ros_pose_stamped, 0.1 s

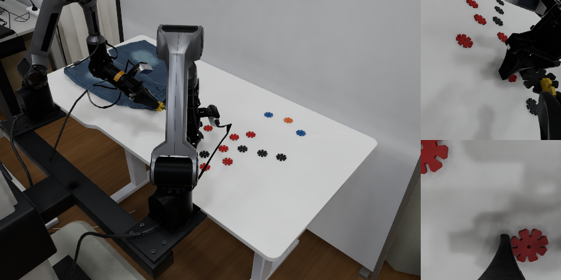R 264 -78 13, -2 -1 -100, -59 -81 2, 50. L 250 65 106, 22 -89 -40, -74 -42 52, 2. Camera -344 -717 794, 56 51 -66, 67 -74 0
right_pose: {position: {x: 0.2640, y: -0.0783, z: 0.0127}, orientation: {x: 0.951, y: -0.309, z: -0.007, w: 0.009}}
right_gripper: {position: 0.0496}
left_pose: {position: {x: 0.2503, y: 0.0650, z: 0.1058}, orientation: {x: 0.784, y: -0.296, z: 0.310, w: 0.450}}
left_gripper: {position: 0.0017}

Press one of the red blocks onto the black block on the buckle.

right_pose: {position: {x: 0.2659, y: -0.0725, z: 0.0108}, orientation: {x: 0.951, y: -0.309, z: -0.002, w: 0.000}}
right_gripper: {position: 0.0080}
left_pose: {position: {x: 0.2501, y: 0.0651, z: 0.1057}, orientation: {x: 0.784, y: -0.296, z: 0.310, w: 0.450}}
left_gripper: {position: 0.0000}
